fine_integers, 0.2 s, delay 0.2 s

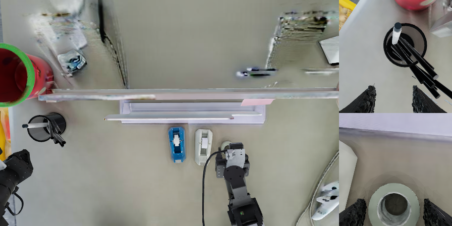R 337 -149 34, 56 4 -83, 7 -100 0, 57. L 364 464 224, 34 16 -93, 54 -84 5, 37. Camera 563 6 946, -11 5 -99, -1 -100 -5
33653,-14927,3356,-29835,-1010,-9121,5741,36388,46402,22390,-28978,-8753,-5867,3741

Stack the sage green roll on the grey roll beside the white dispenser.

30342,-15271,9553,-28032,-1070,-12201,5834,36388,46402,22389,-28978,-8752,-5870,3842
